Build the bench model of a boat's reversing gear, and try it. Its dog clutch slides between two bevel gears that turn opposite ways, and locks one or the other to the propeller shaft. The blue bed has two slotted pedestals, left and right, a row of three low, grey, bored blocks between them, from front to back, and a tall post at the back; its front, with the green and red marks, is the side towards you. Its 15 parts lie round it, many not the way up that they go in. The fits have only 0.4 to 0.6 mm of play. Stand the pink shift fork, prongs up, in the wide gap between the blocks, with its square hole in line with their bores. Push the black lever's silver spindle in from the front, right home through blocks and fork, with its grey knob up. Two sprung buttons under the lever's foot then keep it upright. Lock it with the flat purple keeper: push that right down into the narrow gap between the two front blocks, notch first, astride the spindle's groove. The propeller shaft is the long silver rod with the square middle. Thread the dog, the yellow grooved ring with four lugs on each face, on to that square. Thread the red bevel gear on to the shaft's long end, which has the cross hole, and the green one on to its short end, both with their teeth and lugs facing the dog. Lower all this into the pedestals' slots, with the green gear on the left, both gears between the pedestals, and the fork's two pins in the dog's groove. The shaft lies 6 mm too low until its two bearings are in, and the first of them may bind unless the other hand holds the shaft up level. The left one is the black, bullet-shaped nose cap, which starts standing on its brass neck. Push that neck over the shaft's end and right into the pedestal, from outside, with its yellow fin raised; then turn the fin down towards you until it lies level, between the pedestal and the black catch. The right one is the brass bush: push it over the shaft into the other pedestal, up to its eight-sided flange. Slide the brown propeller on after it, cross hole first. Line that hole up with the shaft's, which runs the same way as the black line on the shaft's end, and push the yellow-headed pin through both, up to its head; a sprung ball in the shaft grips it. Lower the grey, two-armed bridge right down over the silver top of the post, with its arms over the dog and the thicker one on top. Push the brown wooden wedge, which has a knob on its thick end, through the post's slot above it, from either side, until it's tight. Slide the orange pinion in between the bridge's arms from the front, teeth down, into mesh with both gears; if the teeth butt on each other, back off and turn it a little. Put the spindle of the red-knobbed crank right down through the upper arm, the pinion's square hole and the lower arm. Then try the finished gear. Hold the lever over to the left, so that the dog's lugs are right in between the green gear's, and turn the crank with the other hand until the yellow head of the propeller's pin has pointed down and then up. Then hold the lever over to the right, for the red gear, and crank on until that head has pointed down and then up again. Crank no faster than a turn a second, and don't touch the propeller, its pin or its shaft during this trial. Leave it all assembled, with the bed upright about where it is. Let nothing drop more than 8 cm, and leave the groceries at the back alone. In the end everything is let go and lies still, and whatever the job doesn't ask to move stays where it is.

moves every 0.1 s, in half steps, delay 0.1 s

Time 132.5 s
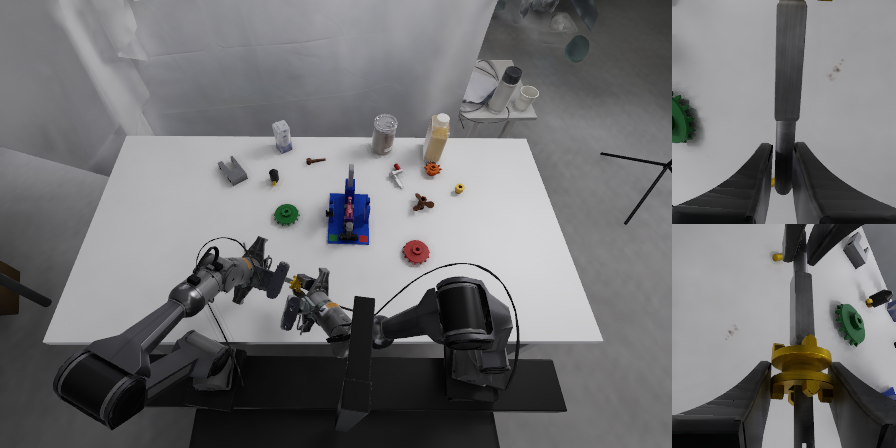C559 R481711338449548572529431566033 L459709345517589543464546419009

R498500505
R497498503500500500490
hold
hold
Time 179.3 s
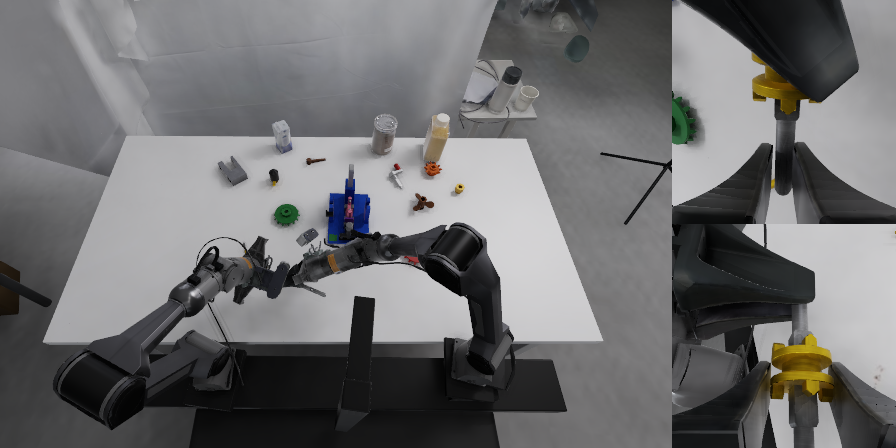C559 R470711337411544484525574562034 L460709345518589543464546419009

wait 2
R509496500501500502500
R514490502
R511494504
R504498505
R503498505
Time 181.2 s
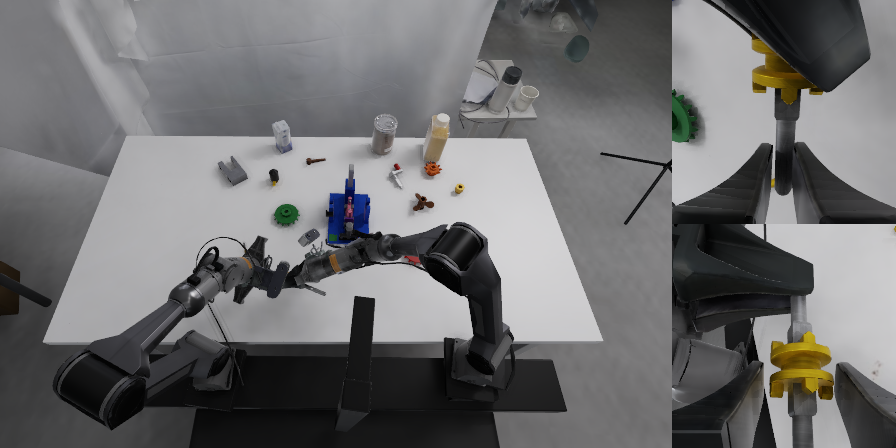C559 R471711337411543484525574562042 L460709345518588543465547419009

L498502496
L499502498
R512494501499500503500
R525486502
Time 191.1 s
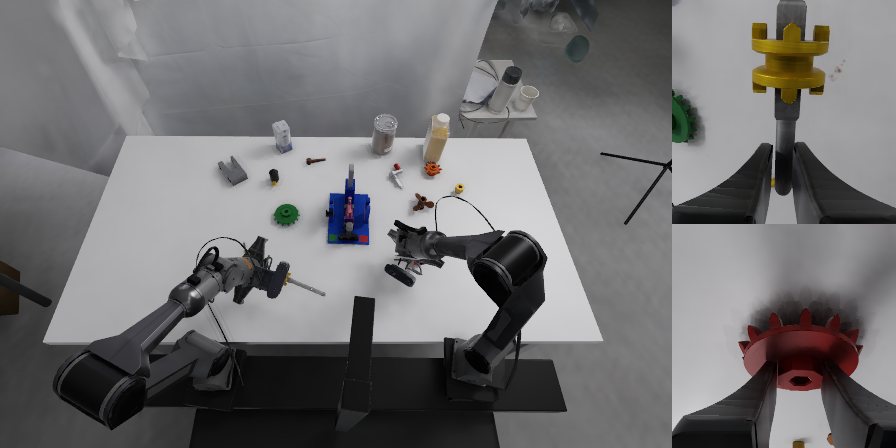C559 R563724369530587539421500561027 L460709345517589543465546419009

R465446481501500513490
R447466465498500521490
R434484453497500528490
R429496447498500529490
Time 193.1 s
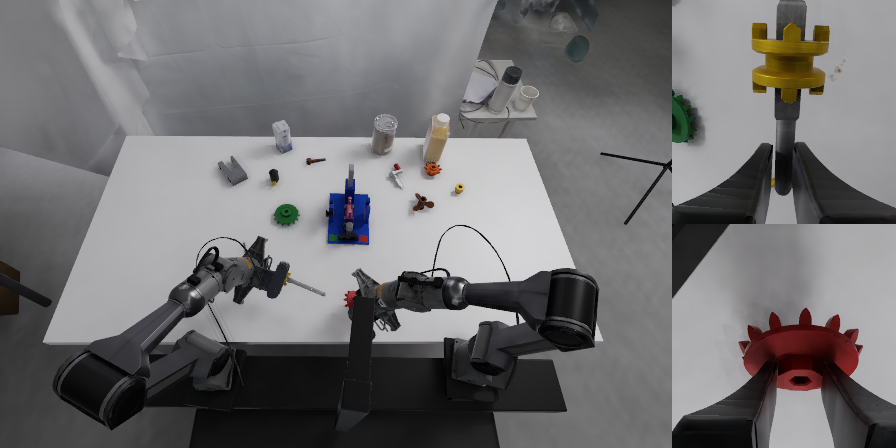C559 R519717326461590521442458570026 L460709345517589543465546419009

R448476440480512538490
R445472437478514543490
R446470441479518545490
R450468455479522545490
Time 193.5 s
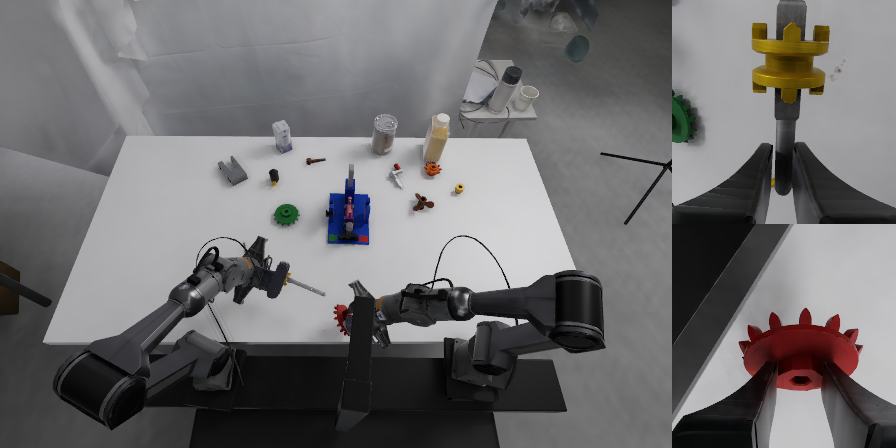C559 R511714315444582514457457579026 L460709345517589543465546419009

R456468463480524542490
R463472477482530541490
R468474488484532541490
R477478508487536539490
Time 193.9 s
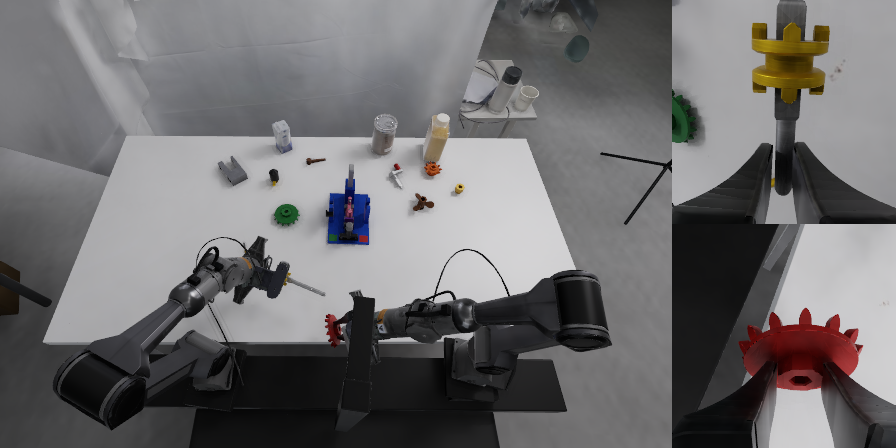C559 R505711309430569515479459589026 L460709345517589543465546419009

R485484520490538535490
R496494535495542531490
R503498545499544527490
R513498556505544524490
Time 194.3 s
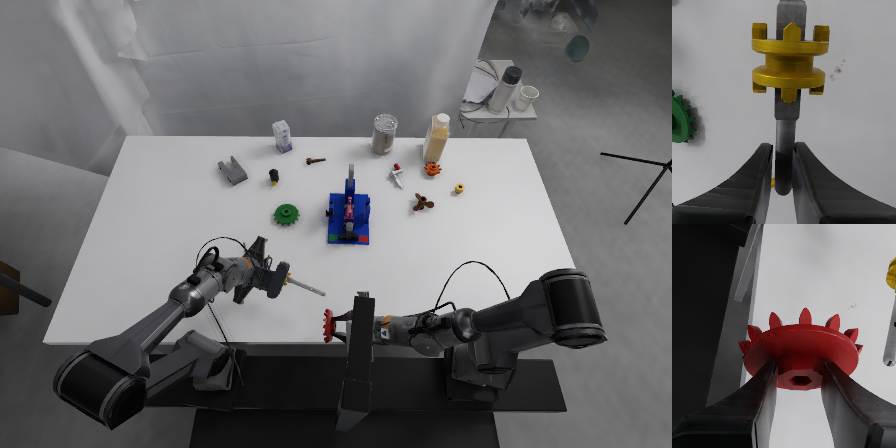C559 R504710311423559526501460592026 L460709345517589543465546419009

R517498556509538520490
R516498550510532517490
R512496541510524513490
R508496536509520511490
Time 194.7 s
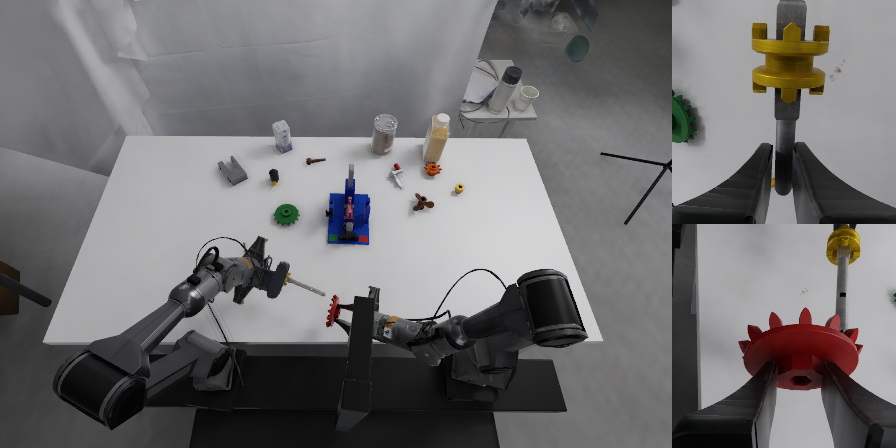C559 R506711320425549545525458587026 L460709345517589543465546419009

R505496531510516508490
R505496526510514507490
R506496522507512506490
R499496518504508505490
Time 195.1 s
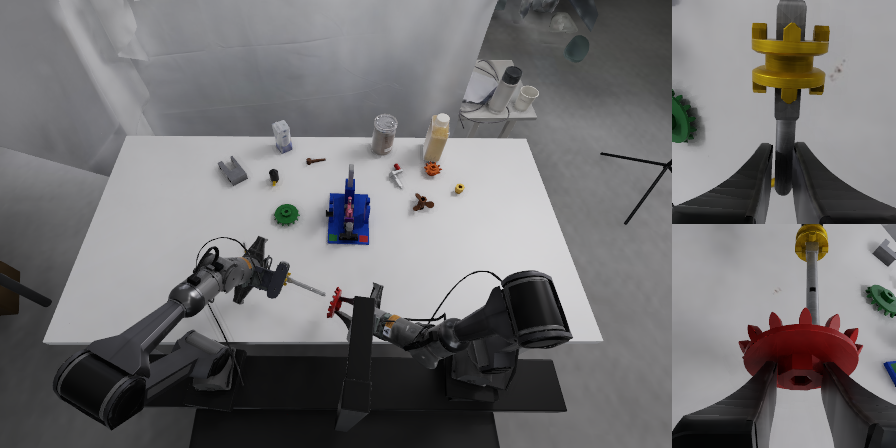C559 R507711324427544552532455583026 L460709345517589543465546419009

R494496516504506505490
R489496514503504503490
R490494511
R490492507
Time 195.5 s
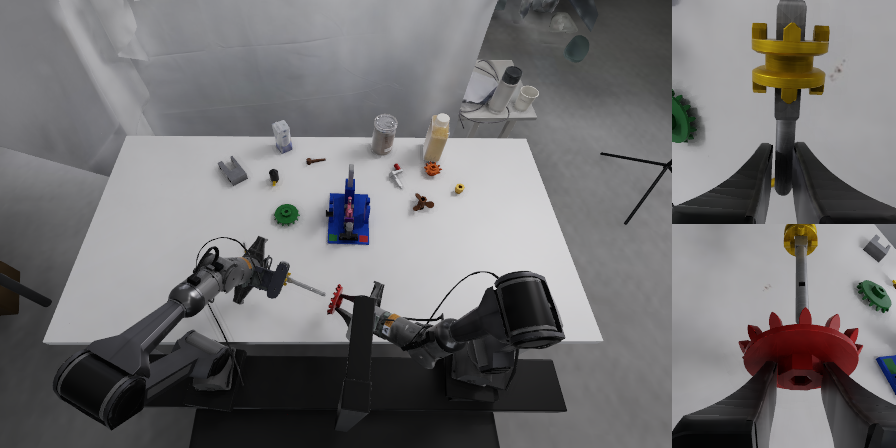C559 R507711325428544554534455582026 L460709345517589543465546419009

R490492502
R490492502
R490492502
R493494503
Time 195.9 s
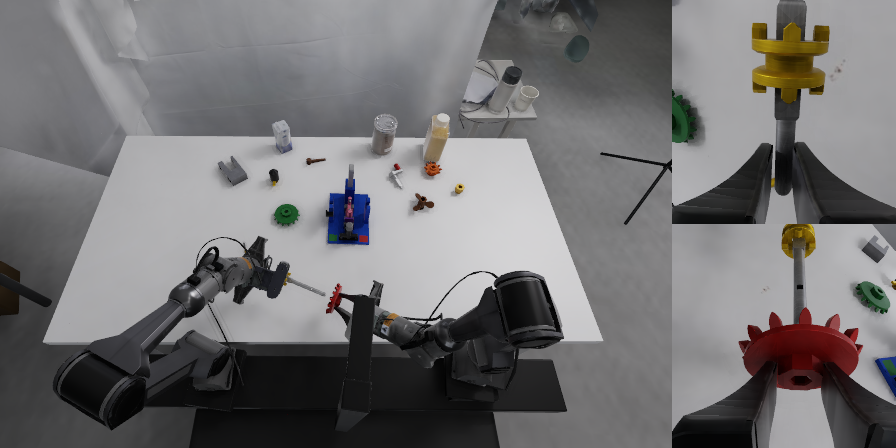C559 R507711326428544554535455582026 L460709345517589543465546419009

R496496502
hold
hold
hold
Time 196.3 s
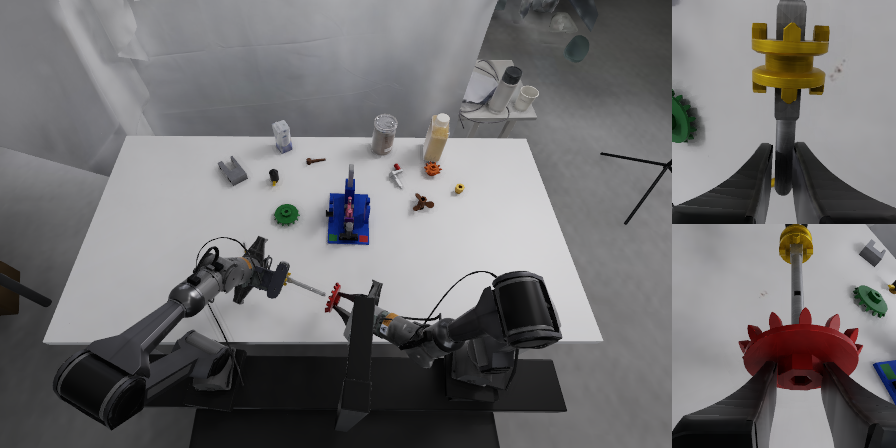C559 R506710326428542555535454582026 L460709345517589543465546419009

hold
R496500502504498498490
R495500503
R489500505506498499490
R485500507506498499490
R487500506
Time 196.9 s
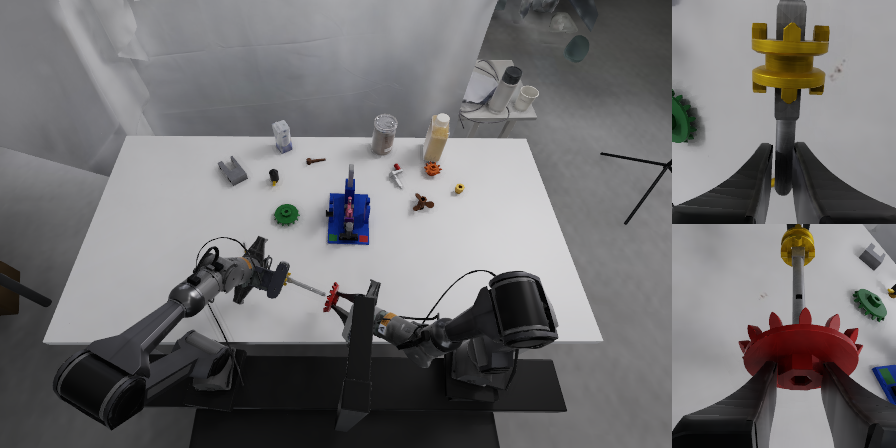C559 R505710327428542555534452581026 L460709345517589543465546419009

R490502502501500497490
R495500503
R499500503500500500490
R503504503
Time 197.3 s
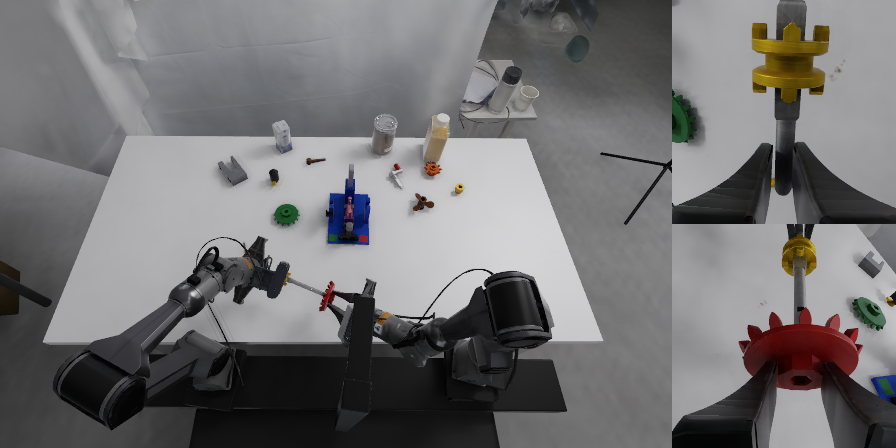C559 R503710327427540555533450580026 L460709345517589543465546419009

R504504500
R504502500
R504502500
R504502500
R504502500
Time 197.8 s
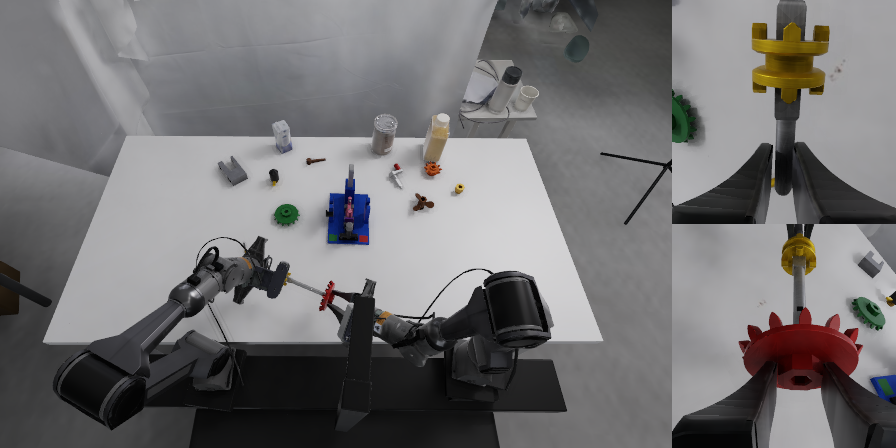C559 R503710327427540555533450580026 L460709345517589543465546419009

R504502500
R503502501
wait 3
R501504502497502499490
R501508502497502497490
R494506501
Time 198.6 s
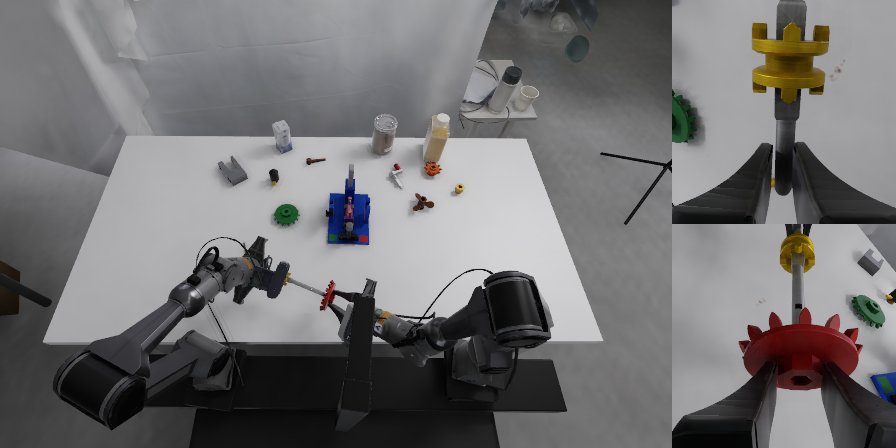C559 R503710327428541555534451580026 L460709345517589543465546419009

R487504501
R486502502
R483502506
R482502508
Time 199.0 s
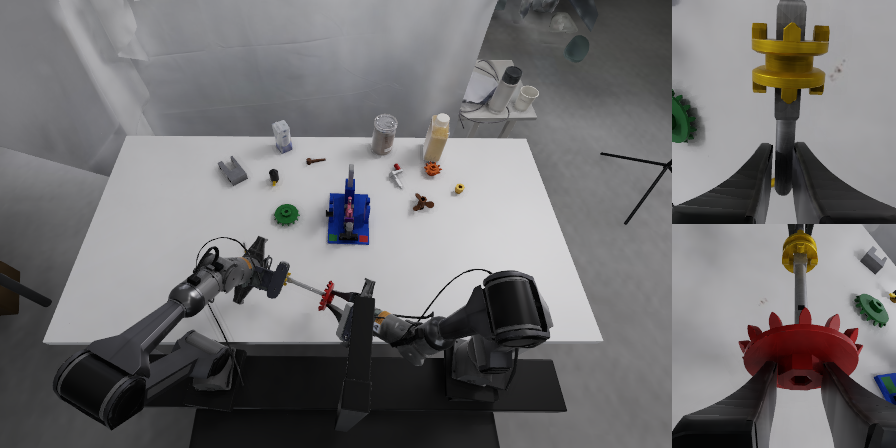C559 R502711328428542555534452581026 L460709345517589543465546419009

R481502507
R480502505
R480502505
R480502505
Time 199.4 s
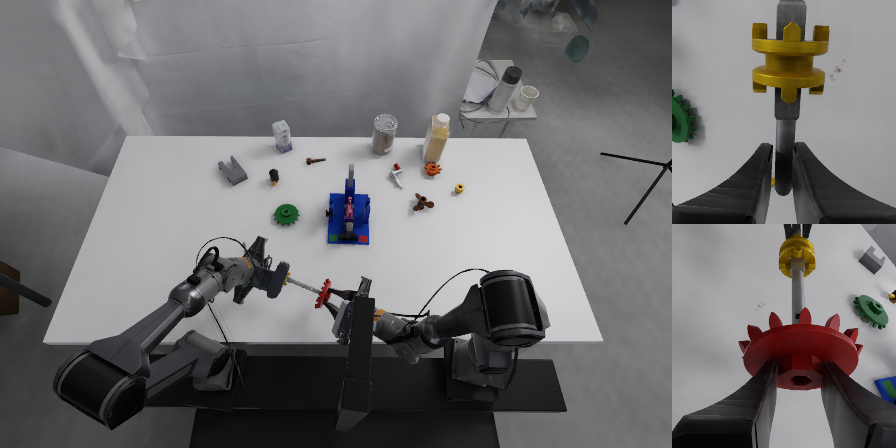C559 R500711329428542556535452581026 L459709345517589543465546419009

R478502506
R478502506
R480502505
R478502506
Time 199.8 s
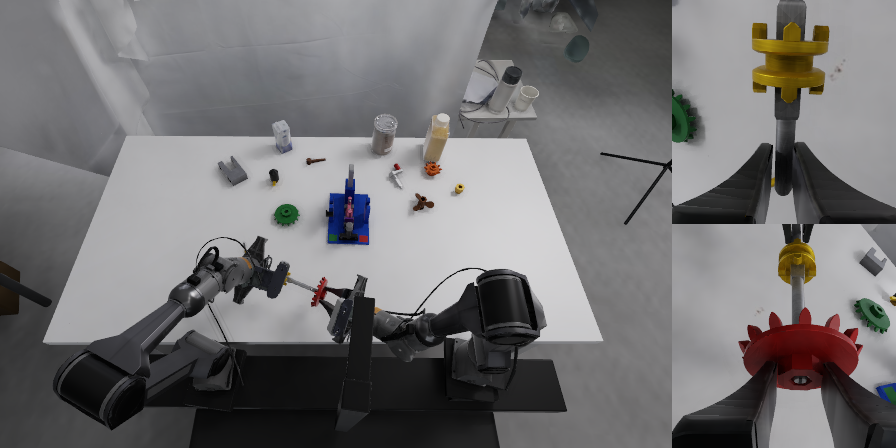C559 R498711330428542556535452581026 L459709345517589543465546419009

R478500504
R500500500500500500490
R500500500
L504500498
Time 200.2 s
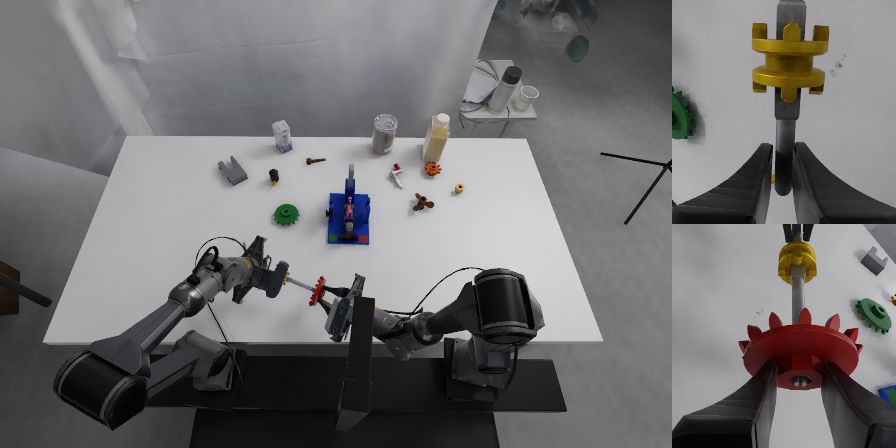C559 R497711330429542556535452581027 L459709346517589543465546419009

hold
hold
R495500503499500498509
R493500503
R487500506
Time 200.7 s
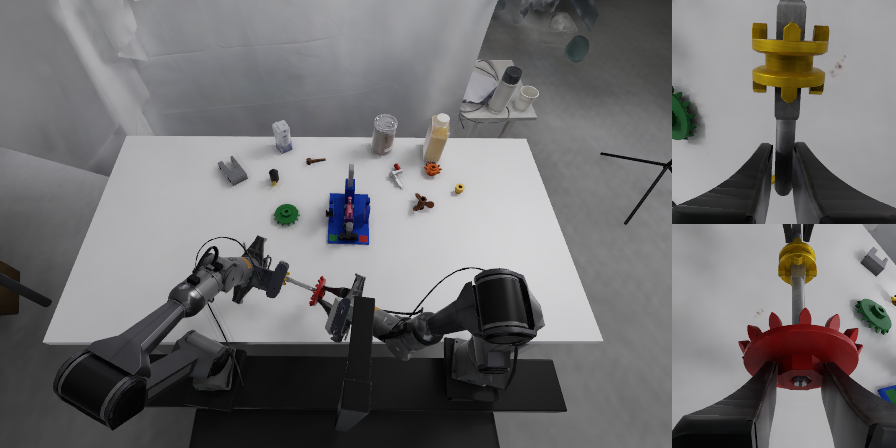C559 R497711330429542556535452581027 L459709345517589543465546419009

R483498506501502497500
R480498505
R478496506
R482496504
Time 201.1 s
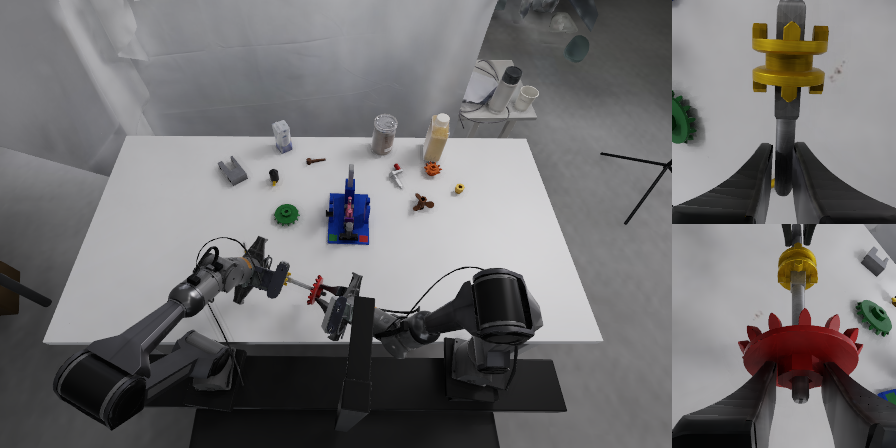C559 R495711331429543556534451580027 L460709345518589543465546419009

R480496505501498502500
R478494504
R476494505
R475494503503498501500
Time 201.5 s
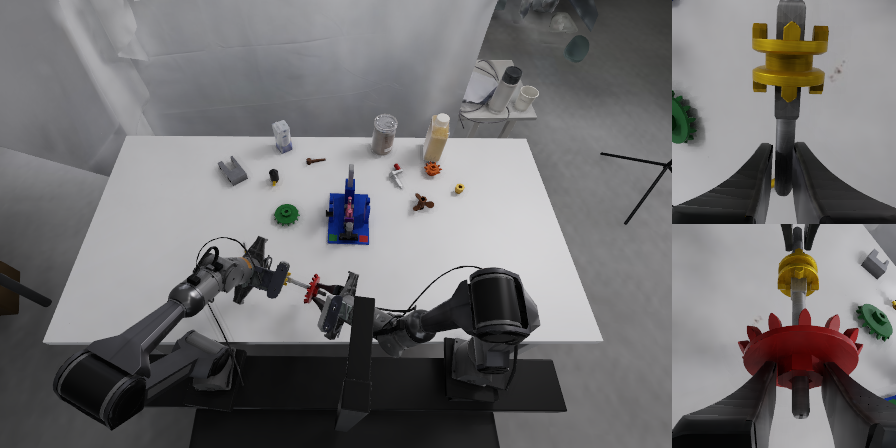C559 R493711332429543556534451580027 L460709345518589543465546419009

R475496503
R477494502
R478494504
R476494505
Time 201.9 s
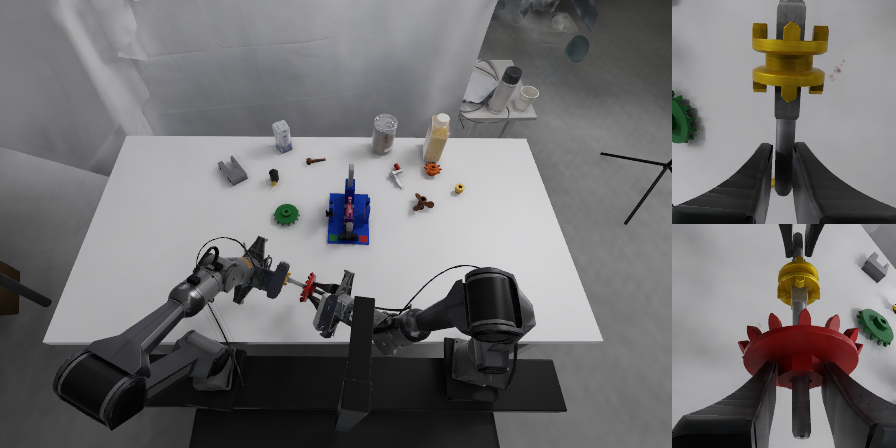C559 R491711333429542557534450580027 L460709345518589543464546419009

R476494505
R476494505
R476496505
R478496504
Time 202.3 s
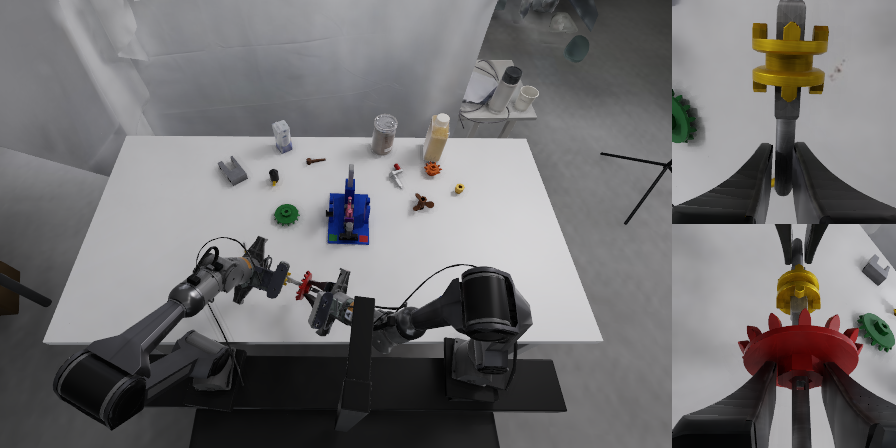C559 R488711334429542557534451580027 L459709345518589543464546419009

R478496504
R478496504
R478496504
R478496504
